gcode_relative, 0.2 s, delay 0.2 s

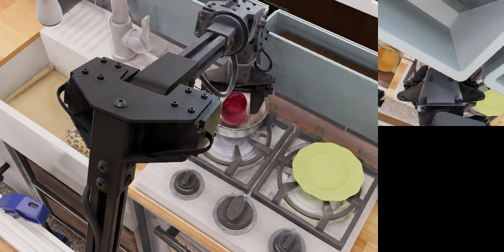R 371 66 56, 0 1 -100, 50 -87 -1, 48. Camera -20 -122 587, 48 33 -81, 57 -82 0

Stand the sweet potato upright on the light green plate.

G91 G1 X-0.1 Y0.0 Z-1.6 A0.0 B0.0 C0.0 S49.2
